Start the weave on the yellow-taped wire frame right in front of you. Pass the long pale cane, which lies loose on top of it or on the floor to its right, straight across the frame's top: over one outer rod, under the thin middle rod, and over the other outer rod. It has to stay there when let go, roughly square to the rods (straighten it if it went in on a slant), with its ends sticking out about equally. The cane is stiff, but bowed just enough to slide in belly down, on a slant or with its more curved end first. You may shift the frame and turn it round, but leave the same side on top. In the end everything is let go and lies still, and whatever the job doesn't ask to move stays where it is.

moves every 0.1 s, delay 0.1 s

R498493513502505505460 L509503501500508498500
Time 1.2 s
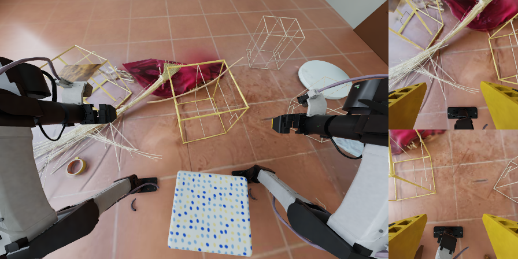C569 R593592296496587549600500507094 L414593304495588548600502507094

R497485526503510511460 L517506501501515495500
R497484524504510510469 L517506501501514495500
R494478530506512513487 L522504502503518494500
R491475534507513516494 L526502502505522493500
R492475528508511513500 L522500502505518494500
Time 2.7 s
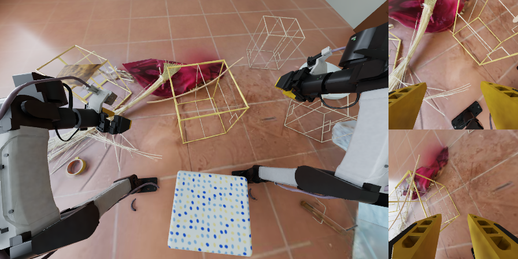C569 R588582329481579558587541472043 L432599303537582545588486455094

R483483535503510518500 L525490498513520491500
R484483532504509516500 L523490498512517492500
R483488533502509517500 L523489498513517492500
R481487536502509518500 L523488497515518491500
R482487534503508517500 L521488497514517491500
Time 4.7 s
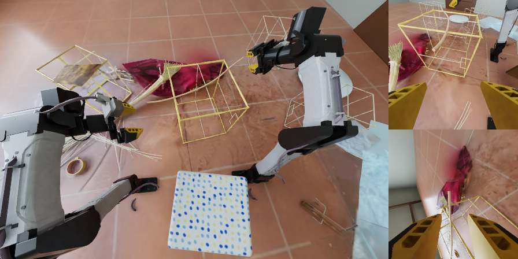C569 R567586372461564566546576454043 L451594299578548539548493412094

R491509510 L506490498508504495500
R492508510 L506490498508504495500
R494505508 L505490498507503496500
R496503506 L504490498506503496500
R497501506 L504491498506502497500
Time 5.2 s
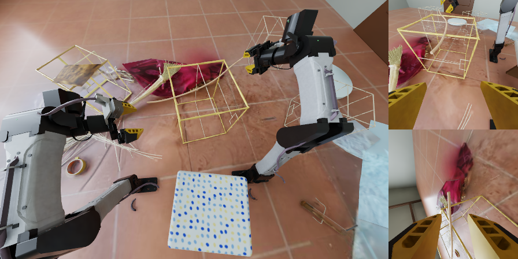C569 R565589373460565565546575453043 L452593299580545539545495411094

R497501505 L503492499505502497500
R496501505 L503492499504502497500
R497501505 L503492499504502497500
R496501505 L503492499504502497500
R496501505 L503492499504502496500
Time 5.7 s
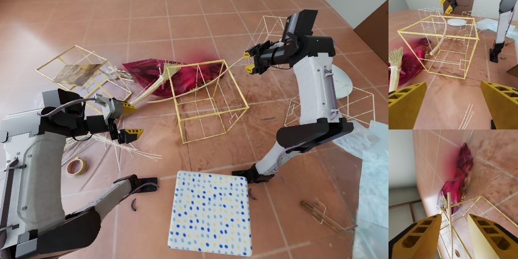C569 R565589374460565565546576453043 L452593299580545539545497411094

R497501505 L503492499504502496500
R497501505 L503492499504502496500
R497501504 L503493499503501497500
R497500504 L503493499503501497500
R497501504 L503493499503501497500
R497501504 L503493499503501497500
R497501504 L503493499503501497500
R492502510 L503493499503501497500
R487503515 L502493499503501497500
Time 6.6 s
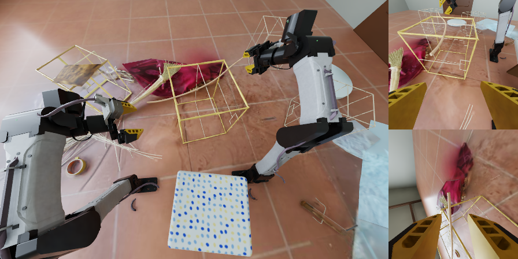C569 R565589374460565565546575453043 L452593299581545539545497411094

R486503517 L502493499503501497500
R489498515 L502495499502501497500
R494494512503502501500 L501496499
R496493510503502501500 L501496499
R496495509503502501500 L501497499
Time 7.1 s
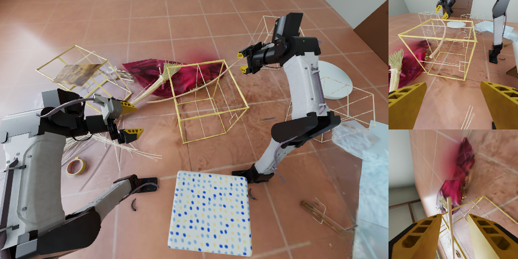C569 R560593378459566563546575451043 L453592299582543539544497410094

R496495509503502500500 L500497499
R496497508503501500500 L500497499
R497500509 L500497500
R498500508 L500497500
R498501506501501500460 L500497500
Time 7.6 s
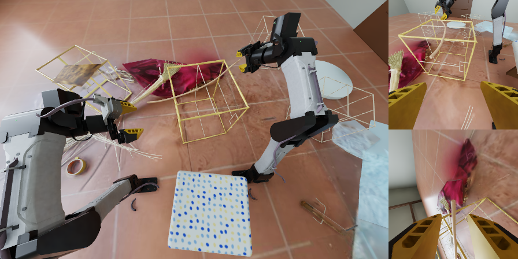C569 R559593380459564565545576453043 L453592299582542539544497410094

R498502505500501500460 L500497500
R498501504500501500481 L500497500
R498500504501501500495 L500498500
R498500504501501500495
R499500504501501500495
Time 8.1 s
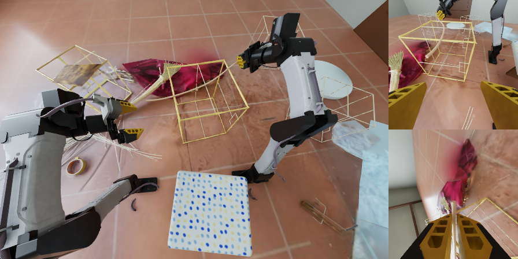C569 R559593381459564565545576453005 L453591299582541539543498410094

R499501503
R499501503
R499501503
R499501503
R499501503
R499501503
R499501503
R499501503
R499501502
R499501502
hold
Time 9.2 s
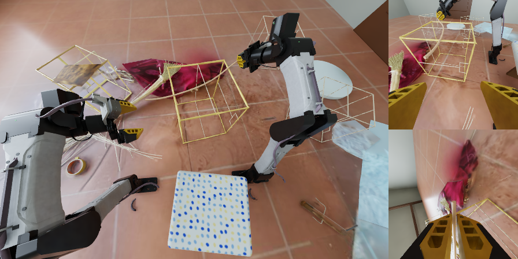C569 R559593381460564566545576453005 L453591299582541539543498410094

hold
R499491501501500501495
R499481501502500502495
R511461499508501505495
R523443496514503509495
R536436492519504511495
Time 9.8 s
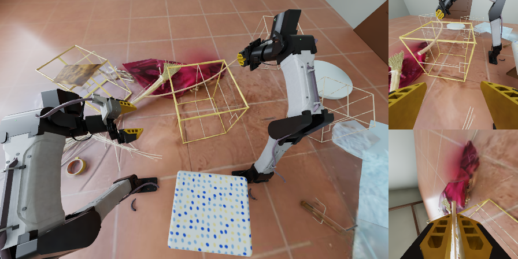C569 R560591383459562567543578454005 L453591299582541539543498410094

R547428485523505512495
R548430477524504510495
R544438475524502508495
R541450476523500505495
R541459478521500504495
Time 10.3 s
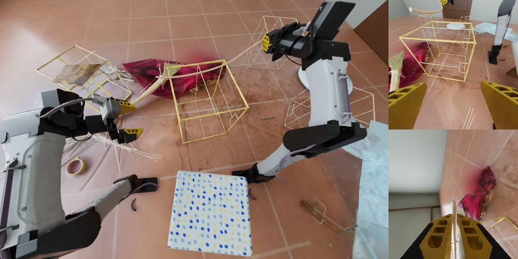C569 R580569384462531587531593480005 L453591299582541539543498410094

R539464478519499502495
R535465478518498501495
R522470479514497500495
R521470478514497499495
R523467478517497498495
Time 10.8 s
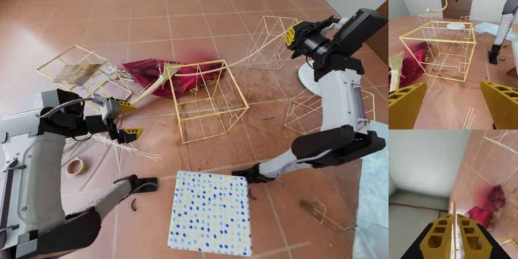C569 R597560382465508593529596503005 L453591299582541539543498410094

R525468478516498498495
R527469478515498498495
R527468478516497497495
R526471480514497497495
R528478484512497497495
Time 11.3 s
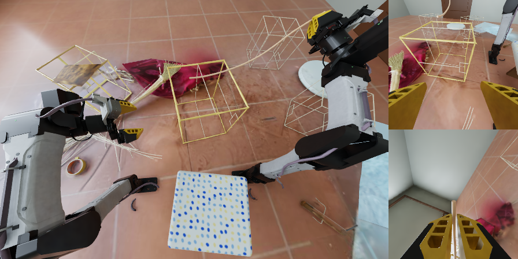C569 R610548377466485593534590527005 L453591299582541539543498410094

R531482489511496497495
R533485492510496497495
R537478492511496496495
R537468488513496494495
R532465486510498493495
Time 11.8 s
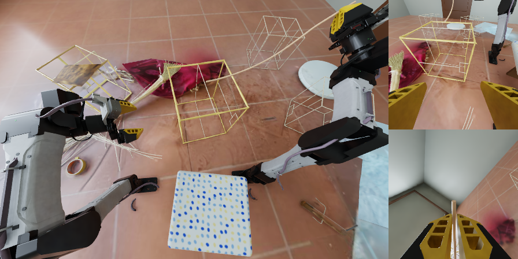C569 R625541375463470588538581544005 L453591299582541539543498410094

R527468487505499493495
R516474489503499494495
R510479490502499495495
R505487493500499497495
R503492494
